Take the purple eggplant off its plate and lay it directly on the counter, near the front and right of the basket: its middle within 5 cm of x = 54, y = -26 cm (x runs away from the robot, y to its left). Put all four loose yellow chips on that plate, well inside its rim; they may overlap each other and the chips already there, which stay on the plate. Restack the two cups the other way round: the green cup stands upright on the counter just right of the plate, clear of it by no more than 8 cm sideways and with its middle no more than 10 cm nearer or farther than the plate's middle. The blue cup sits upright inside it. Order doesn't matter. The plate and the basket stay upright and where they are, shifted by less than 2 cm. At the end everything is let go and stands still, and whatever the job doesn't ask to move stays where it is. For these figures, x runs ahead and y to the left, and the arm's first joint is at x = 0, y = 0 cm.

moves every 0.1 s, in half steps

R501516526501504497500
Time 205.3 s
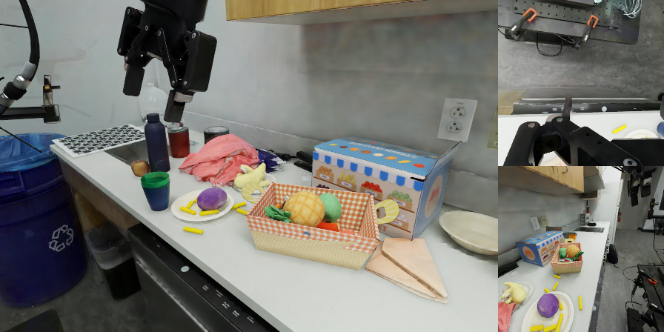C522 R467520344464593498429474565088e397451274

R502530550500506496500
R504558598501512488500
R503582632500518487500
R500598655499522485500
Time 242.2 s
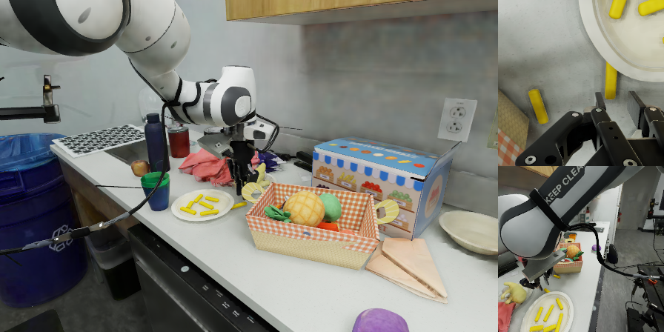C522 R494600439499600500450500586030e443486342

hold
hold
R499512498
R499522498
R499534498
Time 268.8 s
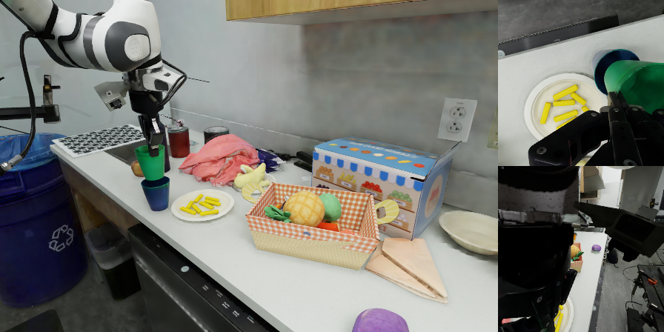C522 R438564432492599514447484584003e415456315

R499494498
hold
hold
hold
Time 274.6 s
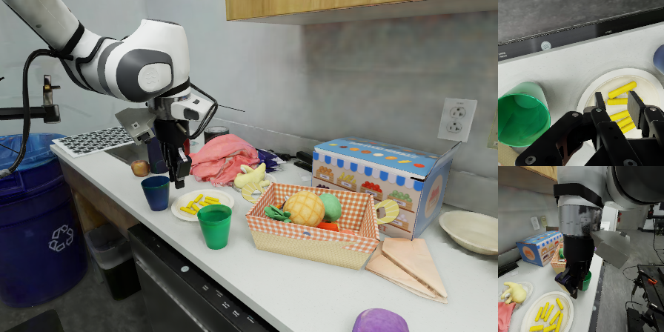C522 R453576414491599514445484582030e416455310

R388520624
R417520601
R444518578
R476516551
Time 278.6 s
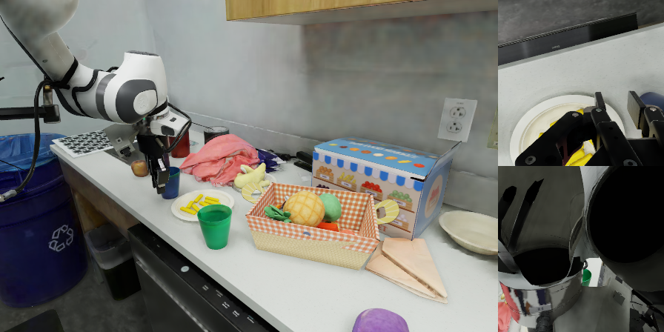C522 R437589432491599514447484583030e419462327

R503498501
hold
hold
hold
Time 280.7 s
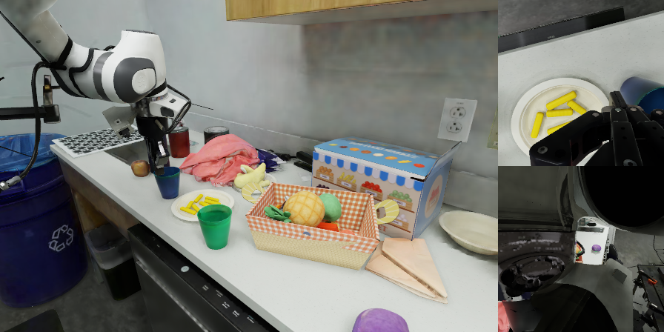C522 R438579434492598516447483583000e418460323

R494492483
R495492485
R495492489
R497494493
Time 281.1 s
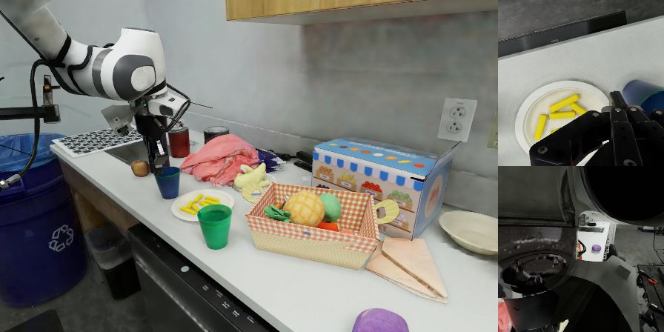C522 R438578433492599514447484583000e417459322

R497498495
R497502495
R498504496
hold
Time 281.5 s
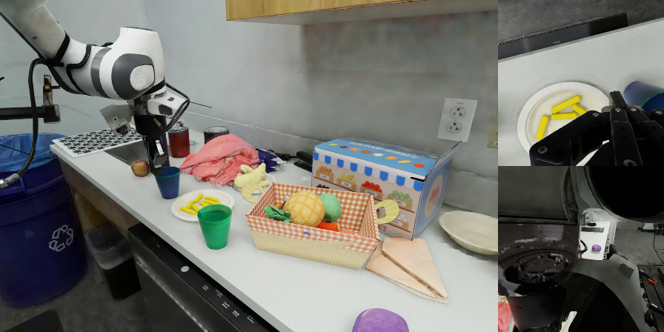C522 R438578432492599513447484583000e417459321

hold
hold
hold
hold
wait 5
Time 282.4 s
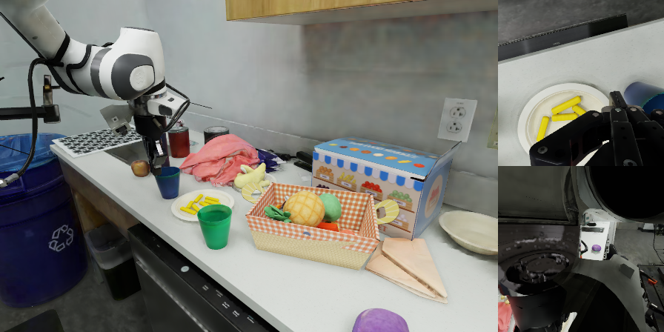C522 R437578432491599513447484583000e417459321

R510500526500486500530
R520502551500474500530
R536504589500454500527
R547512617498442501518
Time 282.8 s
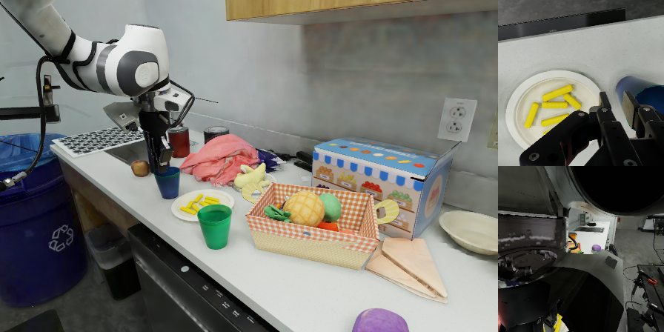C522 R440576437491599514437483576025e419461324

R542520613496446502509
R536524596495458503500
R524526564494472501500
R514520540494482501500
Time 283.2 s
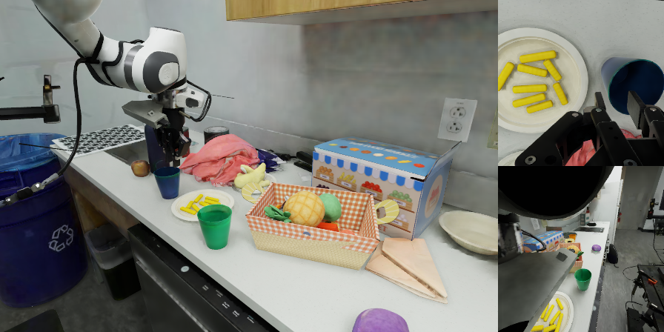C522 R444577449487598513424482563030e424468333

R508514521493490499500
R505508511493492499500
R505506506495494498500
R504508505495494498500
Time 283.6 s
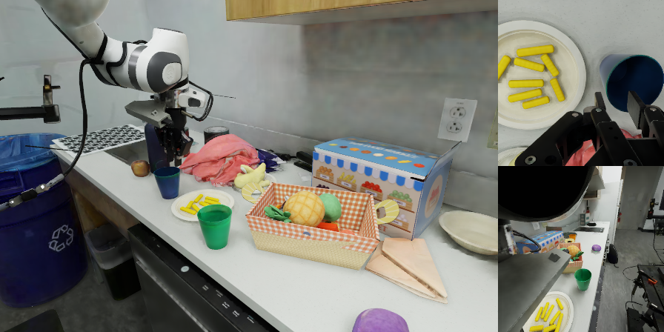C522 R445578451487598512423483561030e425470335

R504510505496496500500
R504510503
R502506504
hold
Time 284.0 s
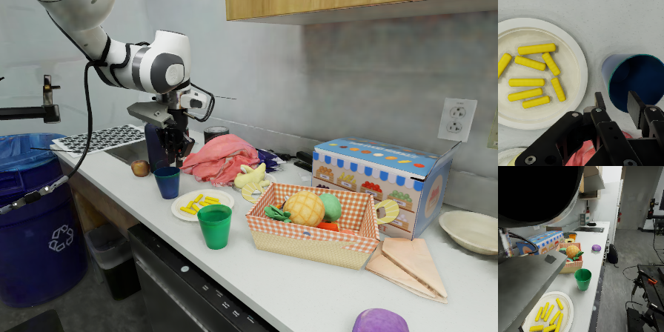C522 R445579451487599510422484560030e426471336

hold
R499496498
R498496496
R498498496
R500498496
R500498496
R500498496
R500498496
R498498496
R496516497
R492532497
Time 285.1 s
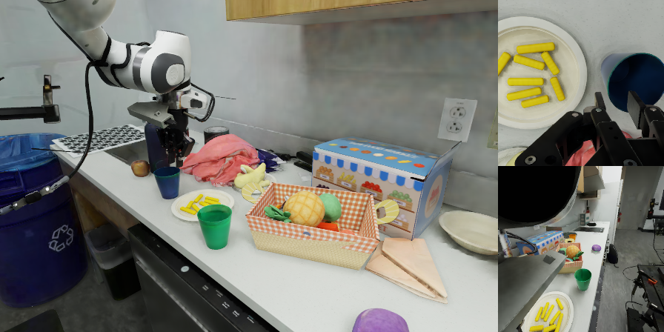C522 R445579451487599510422484560030e426471337

R491546500
R491556504
R493554512
R494548516
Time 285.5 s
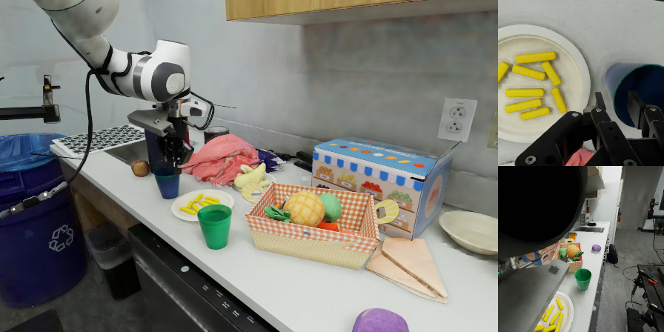C522 R444585450486599508422484560030e426473338

R497536517
R499526516505500497500
R498518514505500497500
R500514513505500496500
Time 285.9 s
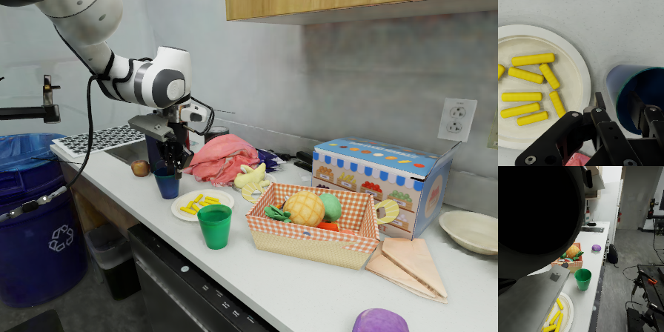C522 R444588450485599507422484560030e427474339

R500512513505500496500
R500512513505500497500
R500510513505502497500
R500510513505502497500
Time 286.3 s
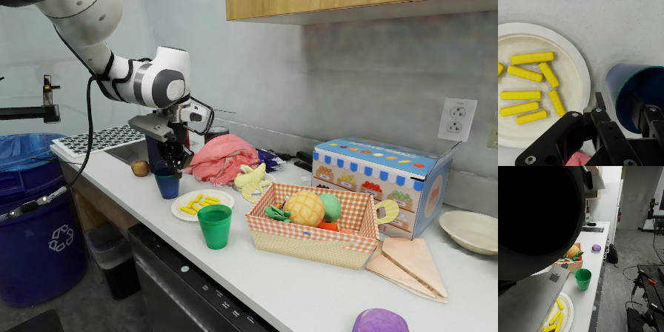C522 R444588451486599508422484560030e427474339

R499510512
R499510507
R502506504
hold
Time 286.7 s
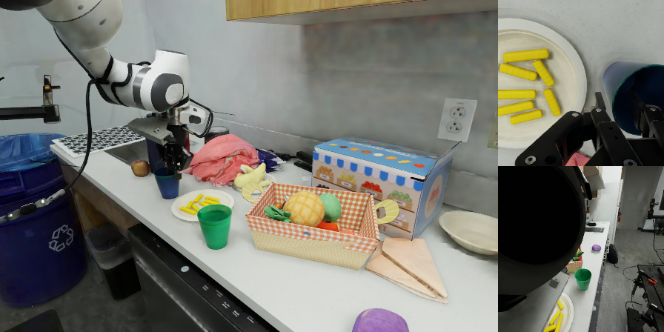C522 R443589452486599510422483560030e427475340

R504498498
R502496499
hold
hold
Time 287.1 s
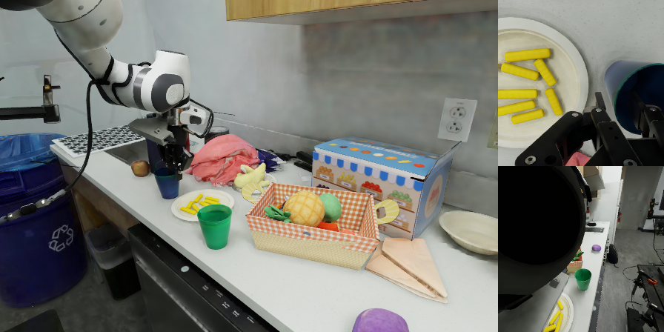C522 R444590452487599510422484560030e427475340

R499496498
R500496500
R502496499
R502496499
R500496500
hold
R499498498500500500470
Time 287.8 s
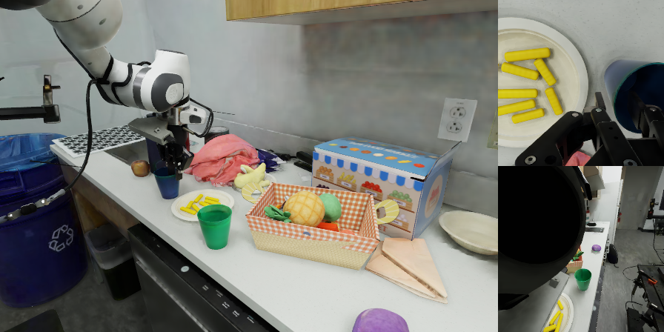C522 R444589452487599510422484560029e426475340

R499498498500500500470
R499500498500500500473
R499500498500500500483
R499500498500500500492
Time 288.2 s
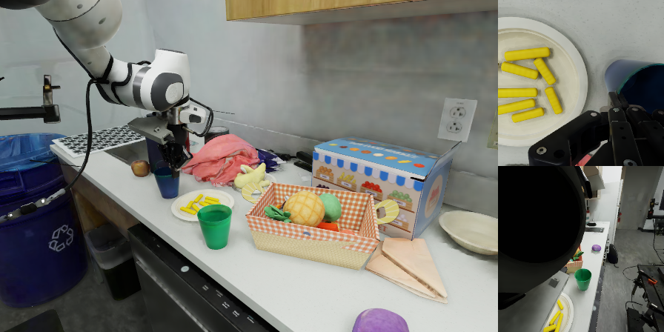C522 R444589452487599510422484560003e426474340

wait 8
R499502498
hold
hold
R499488498
R499474498
R500452500
R500432500
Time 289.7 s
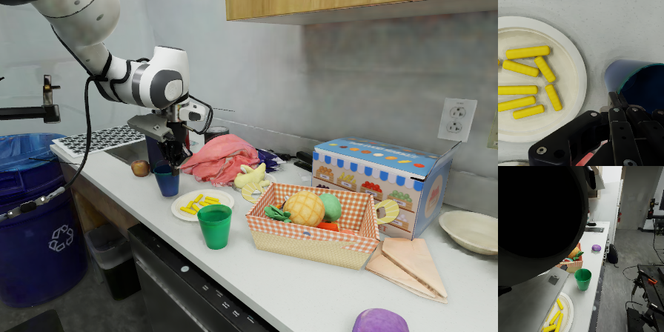C522 R444586452488599511422483560003e426473339

R498434496
R497442495
R496462495
R496480497
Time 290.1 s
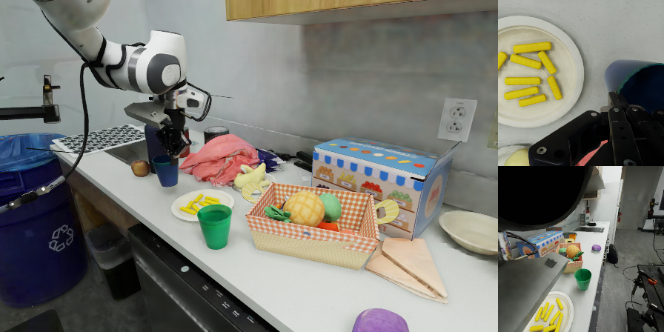C522 R444578452489599512422484560003e425470336

R496492500
R496498500
R496498500
R496498500
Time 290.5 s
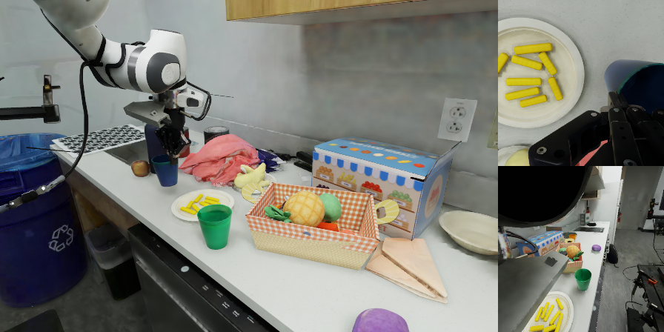C522 R444578451488599511422484560003e424470336

R496496502
R498496505
R499496507
R499498507
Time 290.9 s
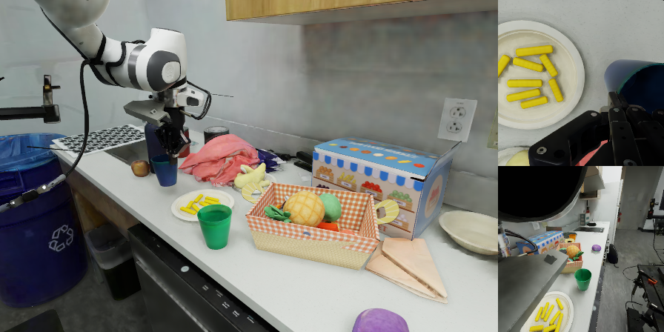C522 R444578451488599510422484560003e424470336

R499500507
R500502504
R500504504
R499506503
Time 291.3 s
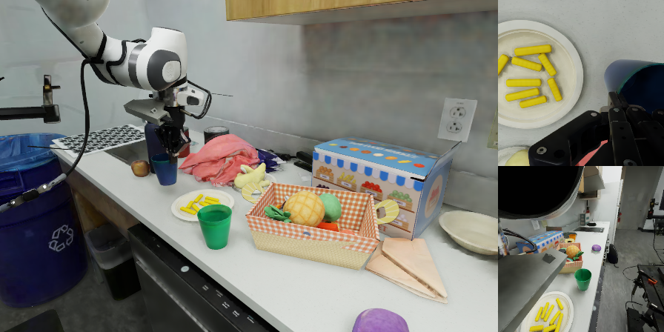C522 R444577452487599510422484561003e424470336

R499504503
hold
hold
hold
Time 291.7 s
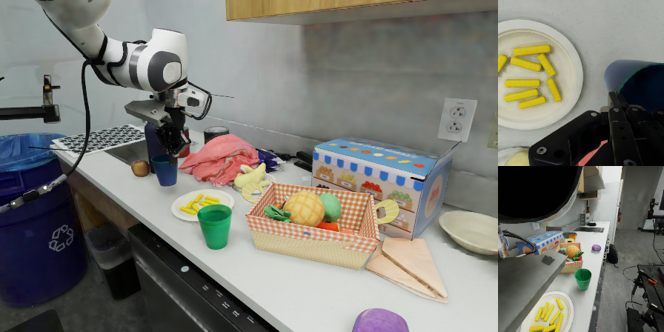C522 R444578452487599510422484561003e425470336

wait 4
R517490474500502500498
R533480449500506500498
R562464402500514500497
R582448359499518498498
R594440325499522498498
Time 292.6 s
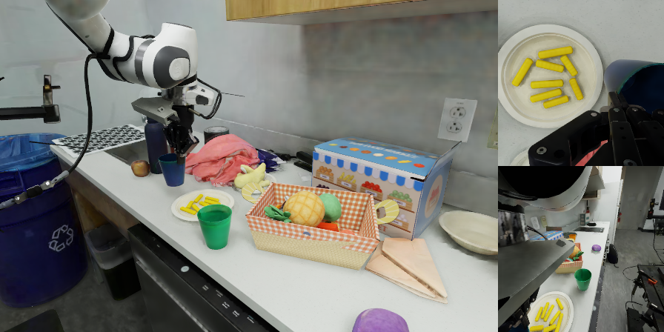C522 R453574443487599511427483566003e425466330

R595438309501524497498
R591446300501526497498
R588456299501526497498
R584468303501526497498
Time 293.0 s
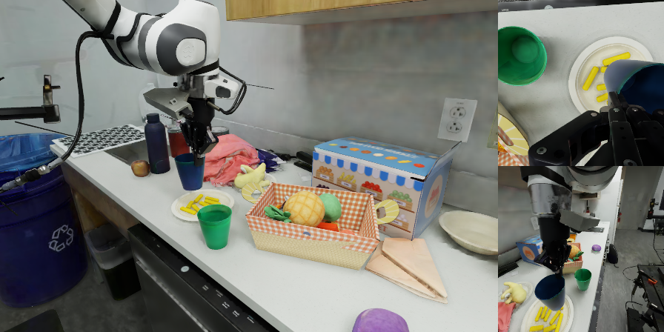C522 R469567418488599512436483575003e422457314

R582476308501524497498
R569484332501522497498
R558490355501518497498
R534494395503514496498
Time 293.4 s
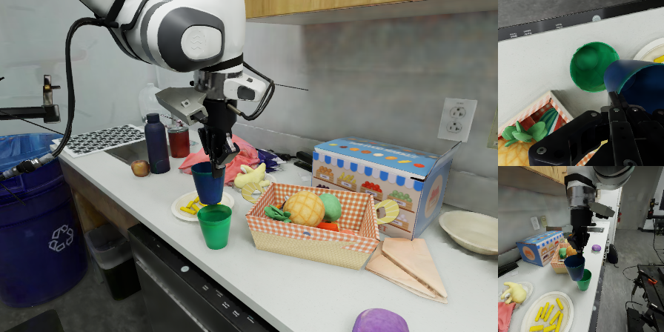C522 R482565395490599512445484582003e418453303

R519496427504510498498
R504498458504504498497
R500498476
R497498484
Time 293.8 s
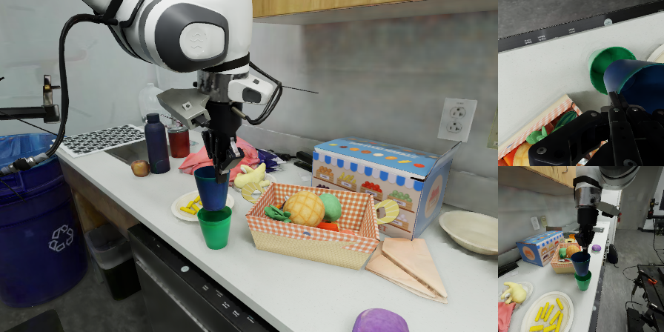C522 R484564389489599512447484583003e417452300

R498498487
R498498487
R499498489
R501498493
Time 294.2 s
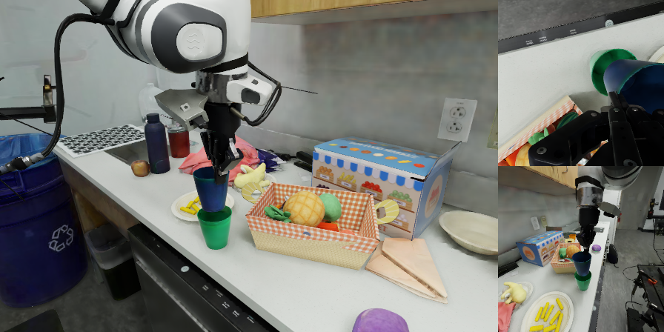C522 R484564388490599513447484583003e416452299

R500498496
hold
hold
R502502504
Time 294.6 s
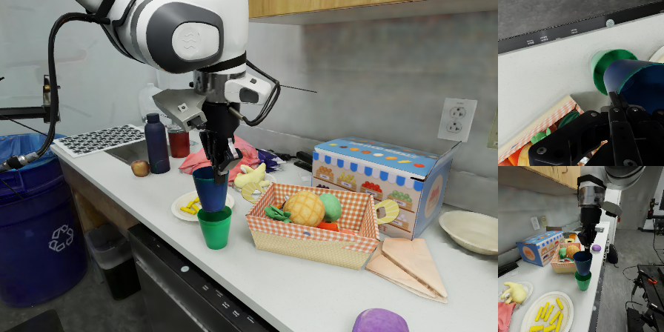C522 R484564387491599514447483583003e415451298

R502502504
R502502504
R502502504
R502502504
R502502504
R502502504
R502520504
R502538504
R502572504
R501598502
R500600500
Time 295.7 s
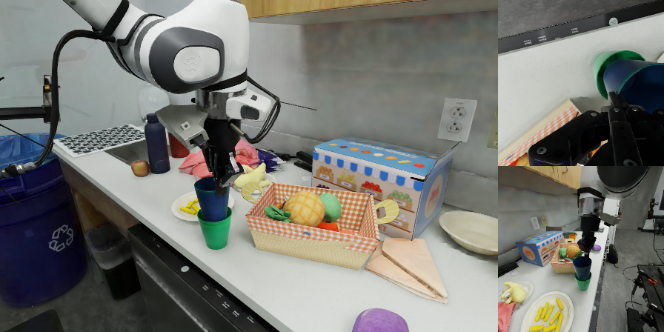C522 R484573388491599514447483583003e418452301

R500594500
R501568502
R501548502
R499528503
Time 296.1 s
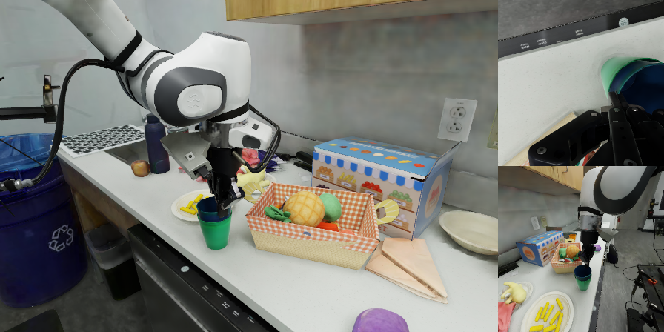C522 R484584388491599514447484583003e422454306

R499518503
R498510501
R496504502
R496502502
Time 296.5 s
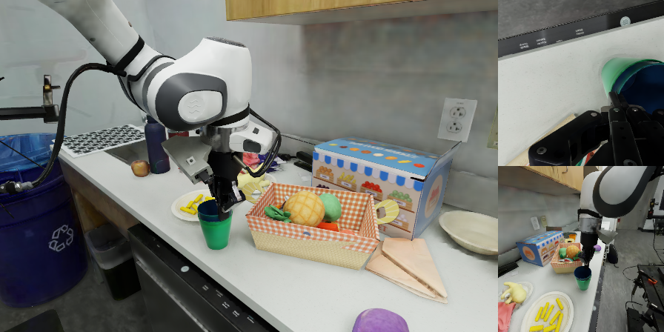C522 R484585388491599514447483583003e423455307

hold
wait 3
R497502499500500500522
R497502499500500500522
R500502500500500500519
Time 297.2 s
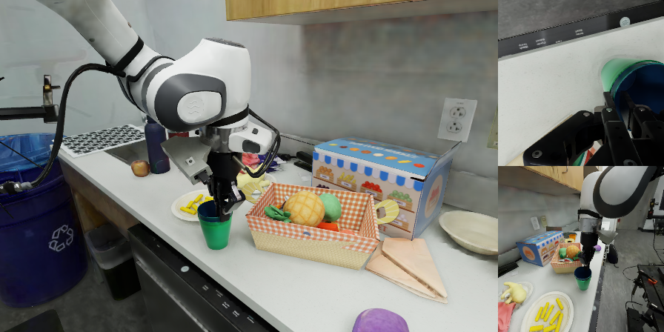C522 R484586388491599514447483583018e423455307

R500502500500500500510
R500482500
R498464501
R493430503496500497500
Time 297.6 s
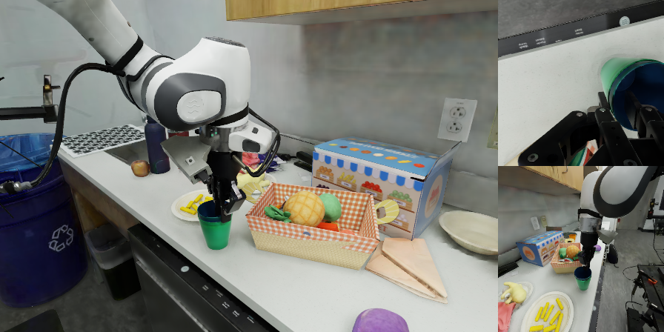C522 R484584388491599514447483583024e422455306

R486400507494500496500
R459378515482502491540
R436370524473502486540
R434392520473504486540
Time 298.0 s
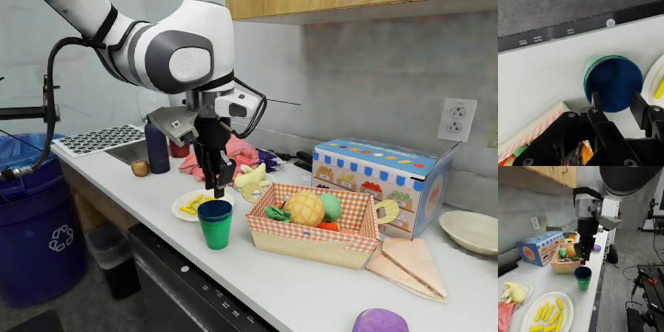C522 R478570393496599509445490583040e417452302

R447418514477504489540
R477454498481504493540
R500478487485506496534
R512490483488506497525
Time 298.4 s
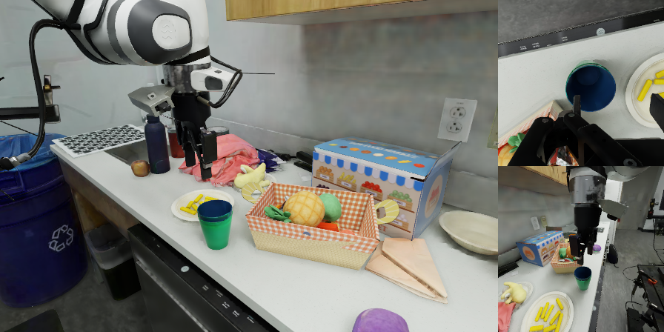C522 R472563395499600504445496583076e413451299

R514492482490506498516
R513492485490504498507
R513492485490504498500
R513492490493504499500
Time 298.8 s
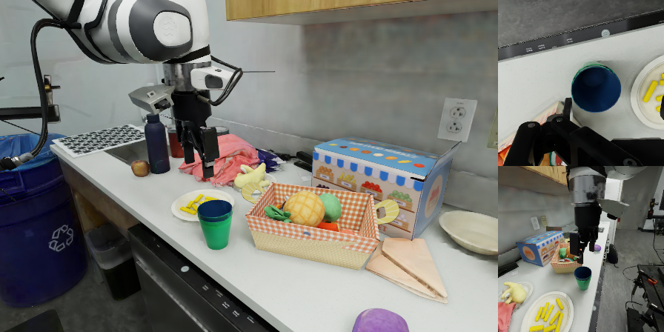C522 R473562394499600501446499584088e413451299

R509494496
R505498497
hold
R498504501
